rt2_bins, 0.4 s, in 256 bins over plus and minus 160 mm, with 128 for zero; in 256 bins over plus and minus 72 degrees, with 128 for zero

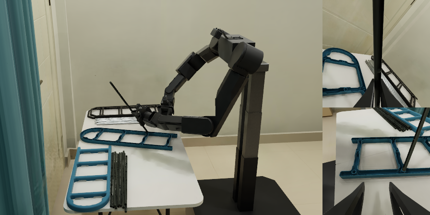R 338 -266 86, 30 84 -44, 94 -34 0, 40. L 520 -119 194, 70 -71 2, -57 -55 60, 9. Camera 560 1785 917, -10 -93 -34, -99 10 0

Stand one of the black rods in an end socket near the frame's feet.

0 128 128 128 128 128 128 153 103 102 149 146 109 124 255
